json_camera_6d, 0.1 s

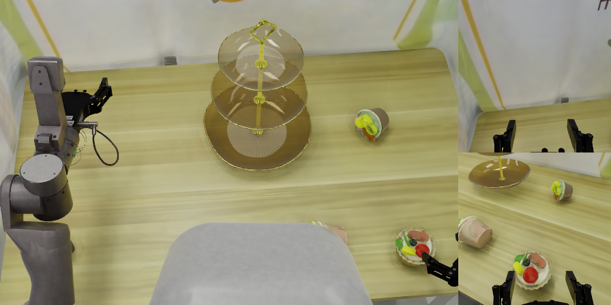R 382 171 1009, -41 -38 83, 88 -41 24, 70. L -262 -123 1020, 5 -67 74, 100 3 -4, 70. Camera 1047, 0 -52 -85
{"right": {"position": [0.382, 0.171, 1.009], "rotation": [-0.249, -0.828, -0.502, 0.878, -0.412, 0.244], "gripper": 0.070}, "left": {"position": [-0.262, -0.123, 1.020], "rotation": [-0.002, -0.739, -0.674, 0.999, 0.031, -0.037], "gripper": 0.070}}

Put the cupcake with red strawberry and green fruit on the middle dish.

{"right": {"position": [0.381, 0.187, 1.020], "rotation": [-0.236, -0.832, -0.501, 0.885, -0.397, 0.242], "gripper": 0.070}, "left": {"position": [-0.262, -0.123, 1.020], "rotation": [-0.002, -0.739, -0.674, 0.999, 0.031, -0.037], "gripper": 0.070}}
